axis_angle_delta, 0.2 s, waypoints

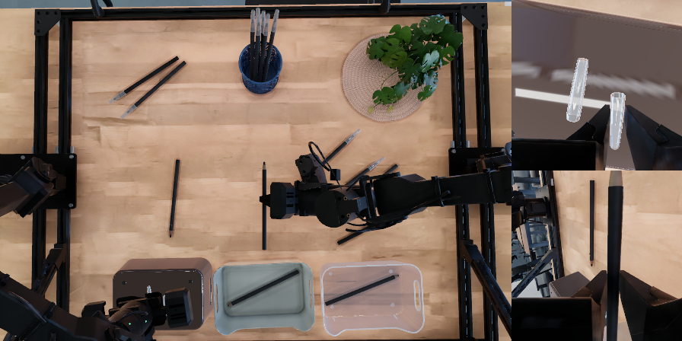R -43 -3 99, 2 85 -52, -2 -52 -85, 8. L -236 228 96, 0 0 -100, -14 99 0, 10. Camera -19 12 859, 4 1 -100, -2 -100 -1

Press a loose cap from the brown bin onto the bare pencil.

right position: 0.0 0.0 0.0; rotation: -0.43 0.88 -0.20 0.1; gripper: 0.0
left rotation: -0.89 -0.43 0.14 0.2; gripper: 0.0
